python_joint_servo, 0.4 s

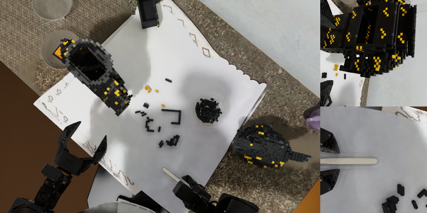R joints -33 -72 87 -144 -45 49 -13, 153 -130 17, 14 39 -91, 94 -33 0, 29. L joints 73 8 7 -148 9 -3 -6, 262 218 211, 94 -17 -28, -17 -98 2, 92. Camera 292 0 1112, 11 4 -99, 31 -95 0
right.servo_j([-0.581, -1.254, 1.512, -2.520, -0.788, 0.859, -0.225])
right.gripper.move(0.029)
left.servo_j([1.280, 0.132, 0.119, -2.587, 0.149, -0.047, -0.112])
left.gripper.move(0.092)

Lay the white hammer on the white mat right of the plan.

right.servo_j([-0.593, -1.308, 1.501, -2.572, -0.806, 0.865, -0.217])
right.gripper.move(0.032)
